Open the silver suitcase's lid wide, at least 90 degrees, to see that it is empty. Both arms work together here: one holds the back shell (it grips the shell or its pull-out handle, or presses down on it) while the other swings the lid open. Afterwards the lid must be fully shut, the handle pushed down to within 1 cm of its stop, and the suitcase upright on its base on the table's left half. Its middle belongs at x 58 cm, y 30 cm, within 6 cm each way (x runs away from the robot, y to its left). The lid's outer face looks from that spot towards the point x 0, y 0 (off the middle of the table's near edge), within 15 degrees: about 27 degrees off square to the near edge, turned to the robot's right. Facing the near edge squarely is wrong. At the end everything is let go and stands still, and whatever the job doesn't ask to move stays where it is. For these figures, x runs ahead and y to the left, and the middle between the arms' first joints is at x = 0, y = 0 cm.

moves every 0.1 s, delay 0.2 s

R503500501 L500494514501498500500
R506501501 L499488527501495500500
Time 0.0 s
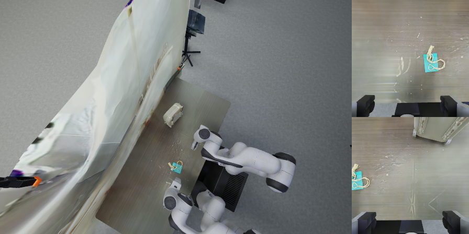C577 R543797274499600498546502589079e646712221 L493798177503600501547498588079e593712123

R508501502 L500485536501494500500
R512502503 L501483543501492500500
R515503503 L501482546502491499500
R517504503 L501484543502490498500
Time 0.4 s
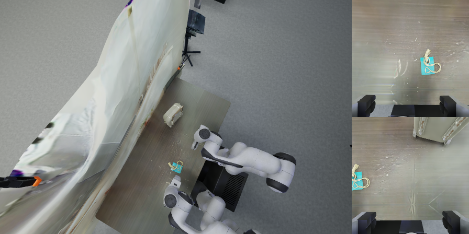C577 R543796274498600498546502589079e647713221 L493795183501600502544498590078e592711123

R520504503 L501483544502489498500
R522504503 L502483544502488498500
R523504503 L503484542502489498500
R524504503 L504483543502488498500
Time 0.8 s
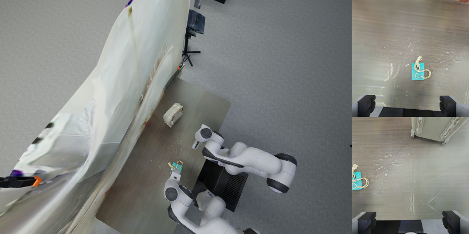C577 R545797275497600498547503588079e648714220 L493789195499600505535496593078e589710126

R525504503 L504482544502487497500
R524504503 L504483542502487497500
R525504503 L504483543502486497500
R526504503 L504483545503485498500
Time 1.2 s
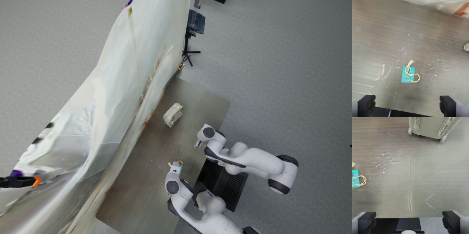C577 R549797276497600498547503588079e651715218 L493784207497600508524493597078e586709129

R525504502 L504485542503486498500
R525504502 L505484544503485498500
R525504502 L504484545503484498500
R523505502 L504485543503485498500
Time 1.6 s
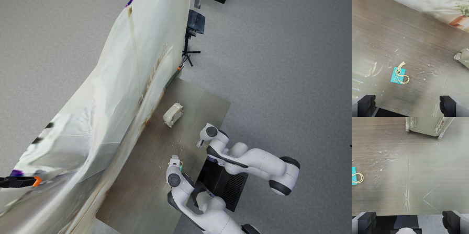C577 R554797277498600498547503588079e655718216 L494778219496599511511490599078e583707133

R523505502 L504485545504485498500
R524505502 L503485546504484498500
R522505501 L502486543504485499500
R522504501 L502486545504484499500
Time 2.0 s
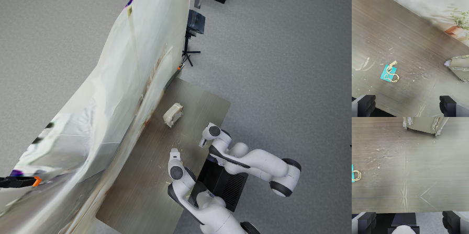C577 R559798279498600498547503588079e657720213 L496773231494599514497486599078e580707136

R521504501 L501486547504483500500
R520504501 L500487544504484500500
R519505501 L499487546504484501500
R518505501 L499487547504484501500
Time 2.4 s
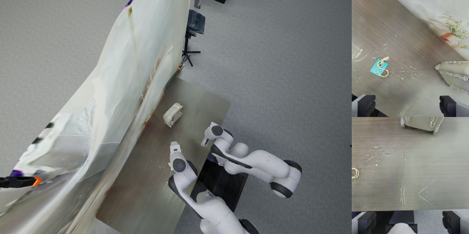C577 R563798280498600499547502588079e660722211 L498768244492598517482482597078e576706141

R517505500 L498489544503485501500
R514504499 L499489546503485501500
R511504499 L499489548504484501500
R509504498 L499490546504485501500
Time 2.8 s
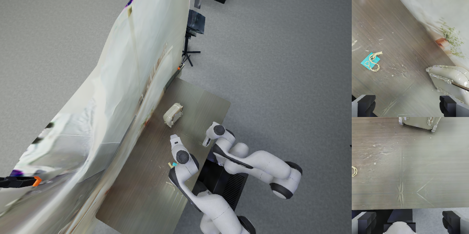C577 R566798280497600499547502588079e661724209 L500764256489598519468478592078e572706145

R508504498 L500491548504485500500
R508504499 L500491550504485500500
R508504499 L499492548504487500500
R506503499 L500493550504487500500
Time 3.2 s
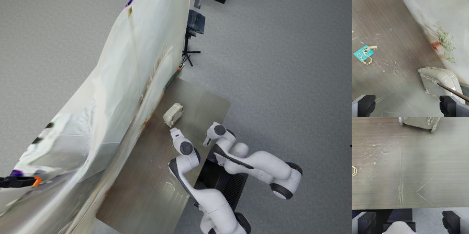C577 R567798280497600499547502588079e662725208 L502760268484597520455475586078e565707151

R504502499 L501494551503487499500
R502501499 L503495548503488499500
L504496550502488498500
L504496551502488498500
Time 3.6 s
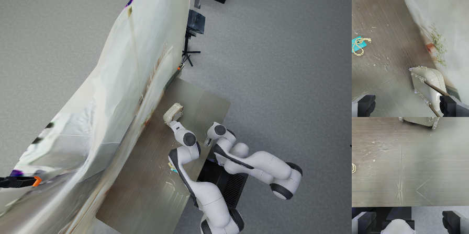C577 R568799280499600498546502589079e662726208 L502757281480595522445470578078e557709157

L503497548502489498500
L503498550502490498500
L502500549501491498500
L501501547501491498500
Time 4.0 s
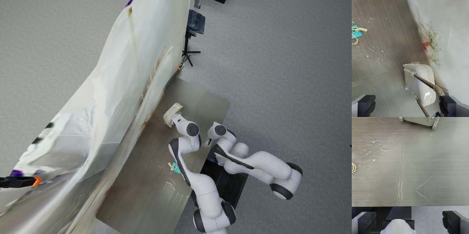C577 R568799280498600498546502589079e663726208 L505756294477595523438468571078e549713166

Re503500505 L499502536500493498500
Re503500505 L498503531500495499500
L497502527499496499500
R498500499 L497501524499497499500
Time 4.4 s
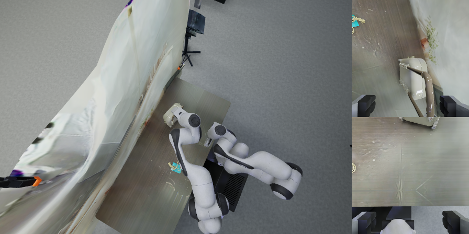C577 R569799280499600498546502589079e663726208 L506755305476594523433467566078e543719176

R497500498 L499501522
R498499499 L499502519
L498503516
L498503515
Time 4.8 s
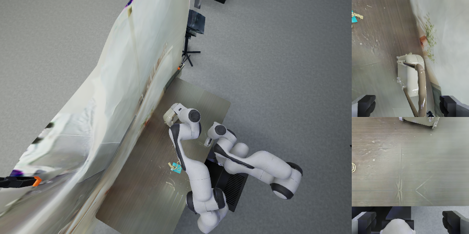C577 R569799280498600498545502589079e663726208 L506755311476595523432467565078e541723182

L498503513
L499503513
L499502511
L498502508
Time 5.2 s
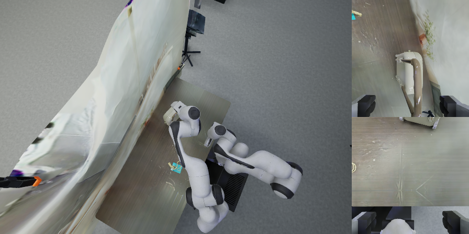C577 R568799280498600498545502589079e663726209 L506756315477595523431468565078e540727186

L498502505
L498502503
L498502502
L499502501
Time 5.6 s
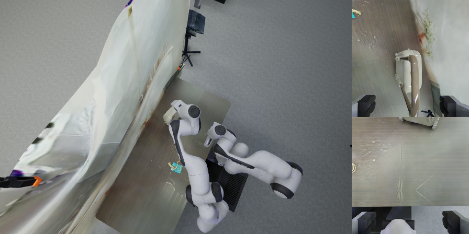C577 R568799280499600498546502589079e663726209 L506756317477595523431468565078e540729189

L499502501
hold
hold
hold
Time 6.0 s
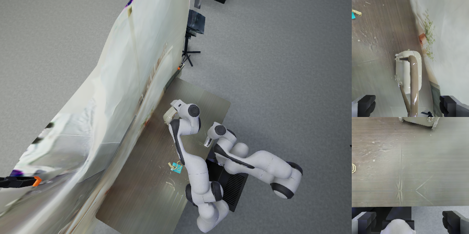C577 R568799280498600498546502589079e663726209 L506756317477595522431468564078e540730190

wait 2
L502508502500498500500
L503517505499497499500
L501524507498497498500
L498529507498498498500
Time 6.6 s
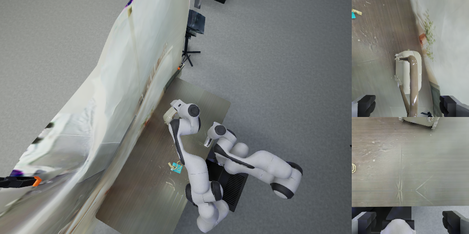C577 R568799280498600498546502589079e663726209 L506757317477595521430468564078e540731190

L497521506
L496517505499500498500
L496513505
L499509503500501498490
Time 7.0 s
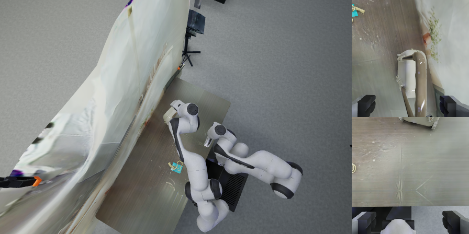C577 R568799280498600498546502589079e663726209 L506764319478596518428472563078e540733193

L501508501499501497490
L504505499499501497480
L506502497499501496491
L508501496499501496492
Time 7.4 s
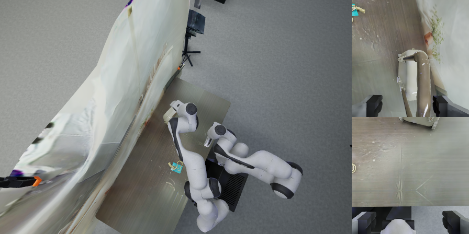C577 R568799280498600498546502589079e663726209 L505768319479596516427473563061e539734193

L510500494498501495493
L511499492498501495485
L511498492498501495493
L509497493499501496473
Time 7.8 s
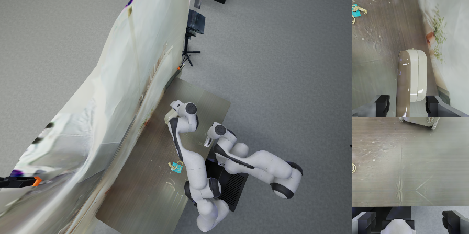C577 R568799280498600498546502589079e663726209 L506768318480597515427475563035e539734194

L508496494500501497465
L507495494500501497480
L506495494500501497486
L506495494500501497486
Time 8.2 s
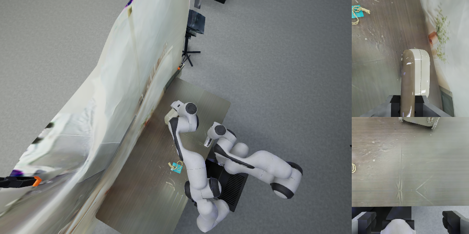C577 R568799280499600498546502589079e663726209 L507769318482597514426477564014e539734194

L506495494500501497486
L505495495
L504495495
L502496496
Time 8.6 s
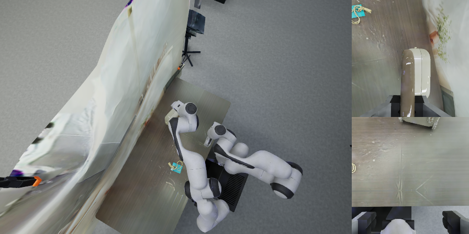C577 R568799280499600498546502589079e663726209 L508769318483598513426479564014e539734193

L500496497
L498496498
L498497500
L497497501
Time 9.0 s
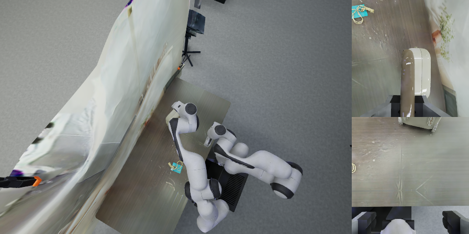C577 R568799280499600498546502589079e663726209 L510769316485598513426481564014e539733192

L498497502
L498498502
L499499503
L499499503
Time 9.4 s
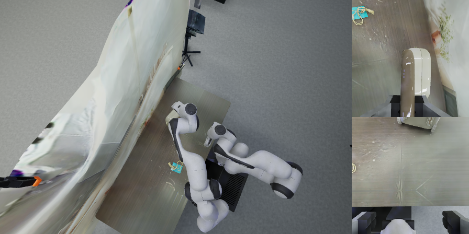C577 R568799280499600498546502589079e663726209 L509768316485598513426480564014e539732192

L499500503
L499500503
L499500502
L499501502
hold
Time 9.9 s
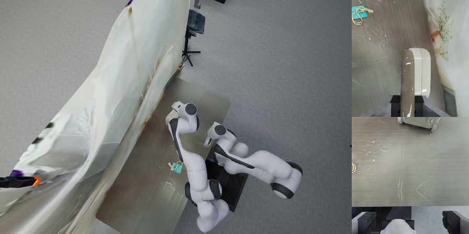C577 R568799280499600498546502589079e663726209 L509768316485598514426480564014e539732192

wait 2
R500500500500500500495 L498486501
R500500500500500500495 L498471500
L498471500
R500500500500500500496 L489467494499503500490
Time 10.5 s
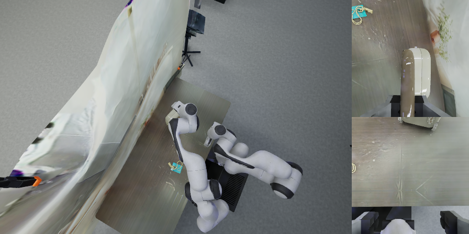C577 R568799280499600498546502589072e663726209 L509767316485598514426479564014e539732192

R500500500500500500495 L480469488499506500490
L479477488498506500490
R500500499 L471484482498508499490
R499500499500500500495 L467490477498511498490
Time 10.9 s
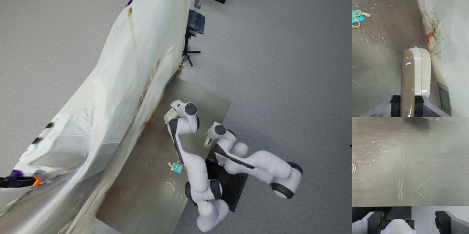C577 R568799280499600498546502589063e663726209 L506758315483597516429477567014e539732192

R499500499500500500495 L472494477498511498490
R495499497500499501492 L471496473498513497490
R491498495 L472497471499516498490
R490498495 L479497475499514497490
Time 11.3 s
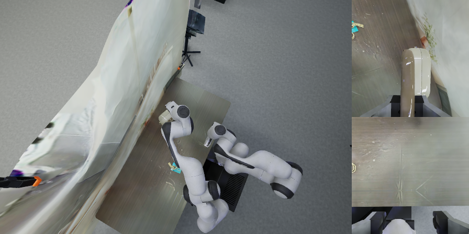C577 R568799280499600498546502589057e663726209 L495755310484597517436477574014e536731189

R483496491500498502496 L477497472500516498490
R476494488499498504500 L476497470500518498490
R475494488499499504500 L481498474500517498490
R467493485499498506500 L479498471500518498490
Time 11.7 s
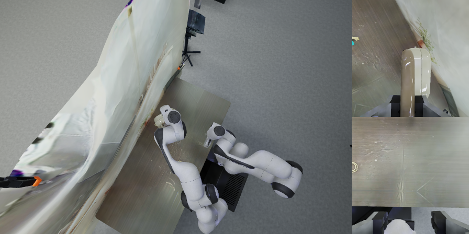C577 R566798278498600498543502590046e664725211 L486754303487598517448478583014e533728184

R461493482499496507496 L478498469500520498490
R464494484499497506500 L484498474501517497490
R461494482499496507493 L482498472501519497490
R458493482499495508500 L482498471501520497490
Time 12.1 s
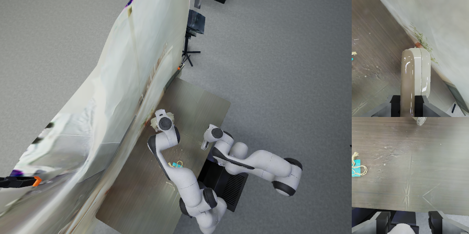C577 R558796274494600497538505592042e664724215 L477754295490598518465479591014e531725178

R464494485499496508500 L487498477501518498490
R462494483499495508496 L485497474501519498490
R459494481498494509500 L483497472502521498490
R466495485498495508500 L489497478502517497490
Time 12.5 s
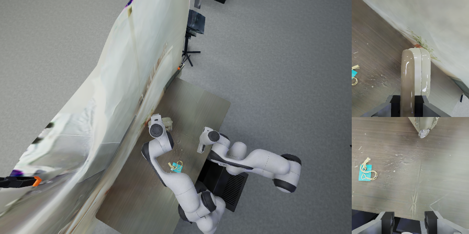C577 R548793268488599496531507595035e662721220 L469754287494598519482480596014e529723173

R463495483498494509500 L486497474502518497490
R461494483499493510496 L485497472501521497490
R468496487499494508500 L491496478501517497490
R465495485499492509493 L489496474501519496490
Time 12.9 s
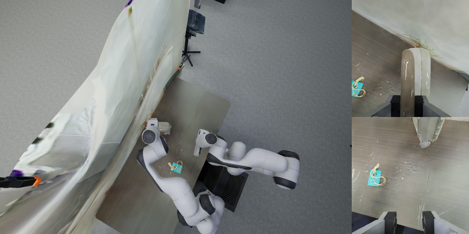C577 R539791263481598494524510596029e659718225 L462755279497598520501480598014e527722169

R461495483498491510500 L489495470501521496490
R468496487498493509500 L495495476500517496490
R465496485498492510496 L492495472500519496490
R462495484499490511500 L491495469500521496490
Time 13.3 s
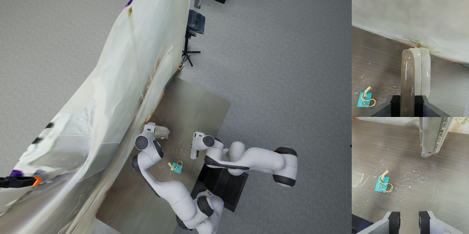C577 R530789257474596492516512598021e655716229 L455755272501598520519480596014e525722166

R469496488499492509500 L496495476500517495490
R466496487498491510496 L493494472501519495490
R462496486498491511500 L490494470501521495490
R469497490498493510500 L495493477501517495490
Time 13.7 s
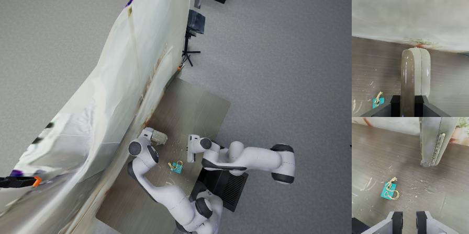C577 R521788251468594489505514599014e651713233 L450755264504598518537482591014e524722163

R465497488498492510506 L492492473501519495490
R462496486498490511500 L490491471502521495490
R468496490498492510500 L494490478502518494490
R465496489498492510500 L491491474502519494490
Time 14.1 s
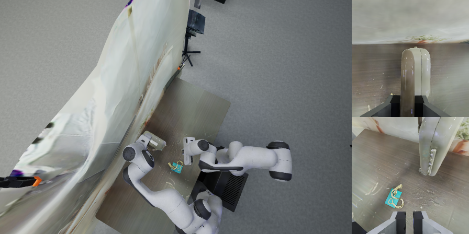C577 R512787246461591484495515599007e645711237 L445756255507599516553483583014e522722160

R461496487498491512500 L489491472502521494490
R467497491499493510500 L492493479502518494490
R464497489499492511494 L489494475503519494490
R460497488499491512494 L487495473503521494490
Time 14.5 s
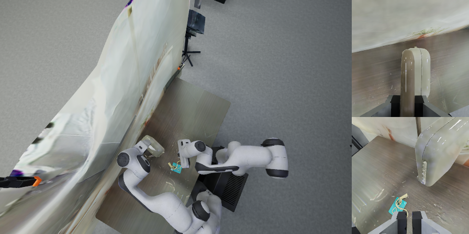C577 R503785240455587478484516597006e638708241 L441755246509599513568484572014e521722158

R465497491499493510500 L489495477502518494490
R462498489499492511500 L487495473502518494490
R459498488499492512500 L485495470502520494490
R463498490500493511500 L487496474502518495490
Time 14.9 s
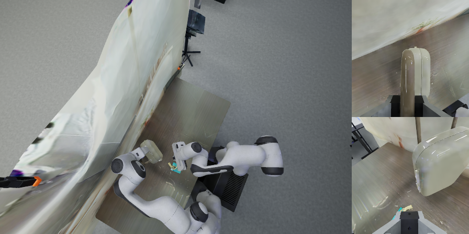C577 R494784234450582472473516595000e629707244 L437755237513599511579483558014e519722156

R460497489500493511500 L485496470501518495490
R458496488500492511500 L485496468501519495490
R461495491500493511500 L487496471501517495490
R458495491501493511500 L486496468502517495490
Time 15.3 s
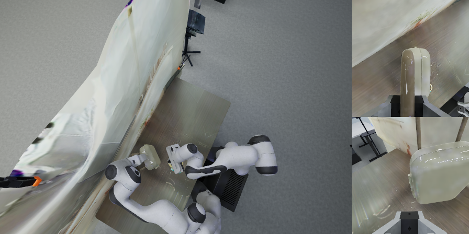C577 R485784227446577465462515591000e620706245 L432755228515599508588483543014e517724154

R456496490501494511500 L485497466502518495490
R460497492501495510500 L488497470501516495490
R458498490501495510500 L487497467501515495490
R456498488501494510500 L487497465501516495490
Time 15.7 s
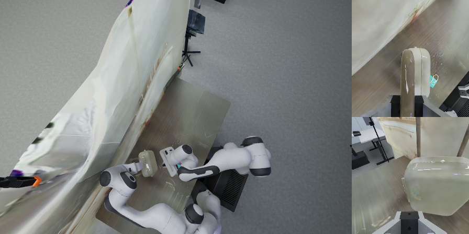C577 R475782220443571458451512587000e610706242 L427754218516599505595483528014e515725152

R461499491501495509500 L489497469501514495490
R458499490500494508500 L488497465501513495490
R456500489500494508500 L488498463501513495490
R460500492500495507500 L490498468501511495490
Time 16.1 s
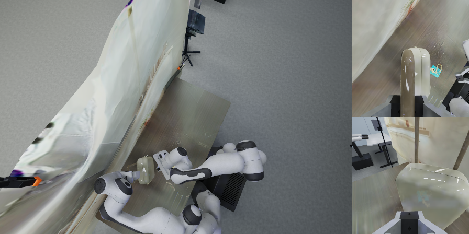C577 R465781214441566454444507583000e601707236 L422754208517598502598483514014e513726150

R462501494500497507500 L491498469501509496490
R464502495500498506500 L492498472501507496490
R468502497500498506500 L494498475501505496490
R471501498500499505500 L496498477501503495490
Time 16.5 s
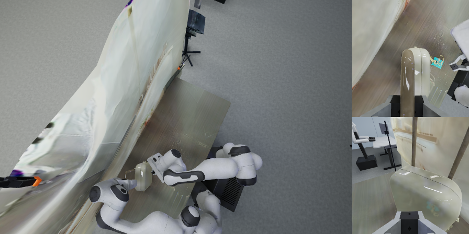C577 R455781208440562449438504578000e592709230 L418754198517598500598483504014e511727147

R473502499500499505500 L497500480501502495490
R475502500500500504500 L497501481501502495490
R475503501500500504500 L497504482501501495490
R476504502499500504500 L498506482501501496490
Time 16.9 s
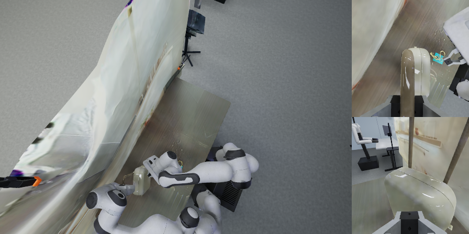C577 R449782203440560447435502576000e586712226 L416754192517598499598483501014e511727145

R476505502499501503500 L499509484501501496490
R476506503 L500513486501501496490
R475506503 L501517490501501496490
R475507502 L501520494501501497490
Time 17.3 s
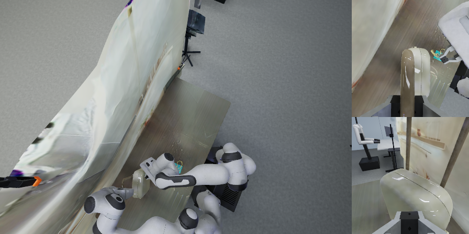C577 R444783199440559446433501574000e582714223 L414756187518598499598482501014e510728144

R475508502 L503521497501500497490
R475509502499503501500 L505521499
R477510503499503501500 L507518500
R478509505499503501500 L508515500
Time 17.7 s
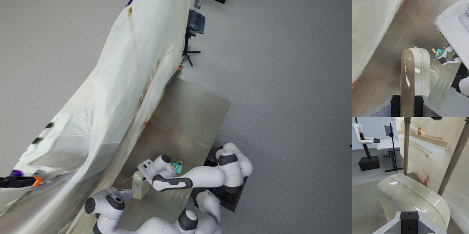C577 R439786196440559446433500574000e577717220 L412761184519598499598481501014e510728142

R480508506498503501500 L509511499
R484504509498503501500 L510505499
R486503510498503501500 L510503499
R487502511498503501500 L510503499
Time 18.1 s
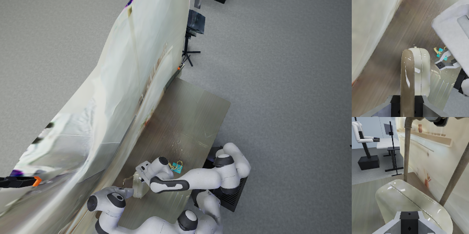C577 R435789193440559446433500574000e573720217 L411767185519598499598481500014e510727141

R488502510498503502500 L510504499
R487503510498503502500 L509505500502500498490
R488504510499503502500 L509505500502500497490
R489502512499503502500 L509504500502500497490
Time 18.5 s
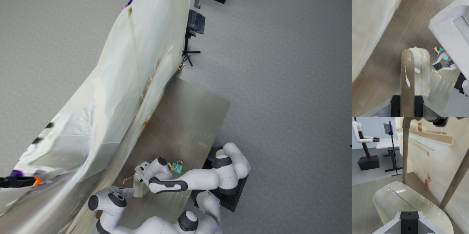C577 R433791192440559446433500574000e571722216 L412769184519598499598481501014e511727141

R491500513499503502500 L508504500502500497490
R492498514499503502500 L508504500502500497490
R493497514499503502500 L508504501502500497490
R493497514499503502500 L508504501501500497490
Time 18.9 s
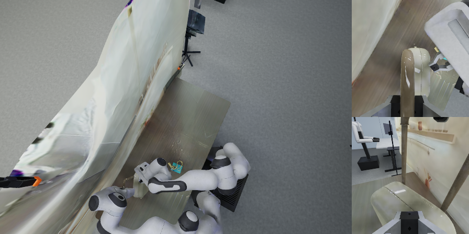C577 R432792191440559446433500574000e570723216 L412769184519598499598481500014e512726141

R493497514499503502500 L508504501501500497490
R494498513 L507504501501500497490
R496499509 L506504501
R498500504 L504503501
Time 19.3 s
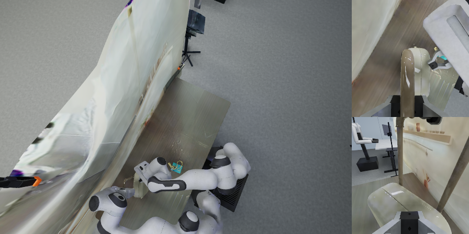C577 R431792193439558446434500575000e570723216 L413769184519598499598481501014e512726140

L503502501
R500500498 L502502501
L502502501
L501502501
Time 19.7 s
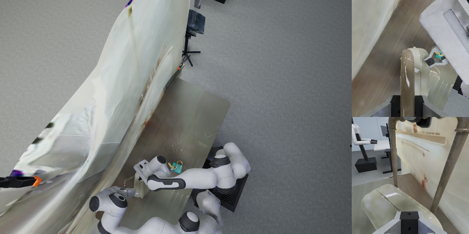C577 R430792195438557446435500576000e569723217 L414769184520598500598480501014e513725140

L501502500
L501502500
L501502500
L501502500
L497504500
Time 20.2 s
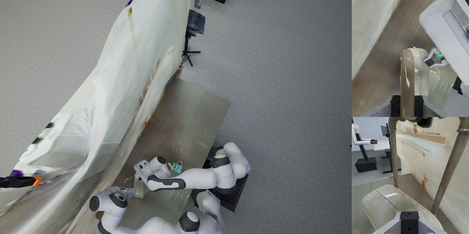C577 R430791195438557446435500576000e569723217 L414769184521598500598479500014e513725140

L494505500500500498490
L491506500500500497490
L491506501
L487507502
L485508503500500497490
L484508504
